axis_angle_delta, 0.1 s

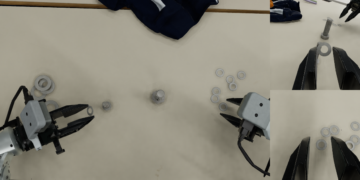R 281 -185 39, 36 65 -67, 88 -47 3, 26. L 278 108 77, 36 -91 -20, -89 -40 22, 18. Camera 241 10 683, 13 0 -99, -3 -100 0

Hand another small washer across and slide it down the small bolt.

right position: 0.2 -0.6 -0.6; rotation: -0.77 0.52 -0.37 7.9; gripper: 2.5
left position: -0.1 0.1 -1.0; rotation: 0.66 -0.69 0.31 7.6; gripper: 0.0
